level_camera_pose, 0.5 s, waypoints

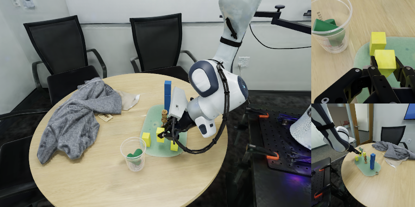R 7 553 490, -68 72 16, 19 -5 98, 29. Camera 651, -2 64 77, 100 3 0
R502638373432572516519495598029

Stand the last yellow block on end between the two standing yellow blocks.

R501647373431571517519495598000
